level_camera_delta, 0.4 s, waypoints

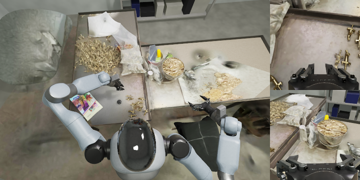R 424 959 311, -37 58 73, 89 -1 46, 103. L -119 1136 474, 40 91 12, 26 1 -97, 29. Camera 1219, -1 93 37, 100 1 0

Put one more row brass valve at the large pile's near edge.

L635517423499547500501
